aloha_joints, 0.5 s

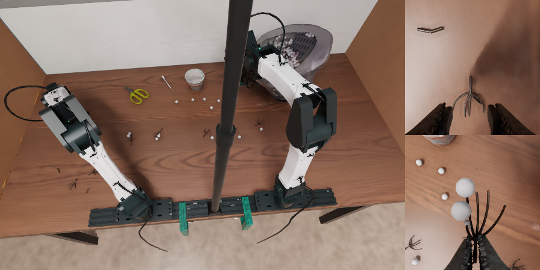R joints 16 101 91 -51 -3 -6, 423 -122 206, 45 17 -88, 37 -93 1, 2. L joints 34 126 97 -55 -5 -40, 348 520 53, 3 14 -99, 97 -24 -1, 27. Camera -199 43 879, 51 -3 -86, -8 -100 -2
[0.599, 2.192, 1.684, -0.963, -0.090, -0.703, 0.30, 0.286, 1.763, 1.584, -0.882, -0.046, -0.097, 0.02]

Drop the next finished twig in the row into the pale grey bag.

[0.599, 2.192, 1.684, -0.963, -0.090, -0.703, 0.30, 0.170, 1.788, 1.741, -0.949, -0.042, -0.074, 0.00]
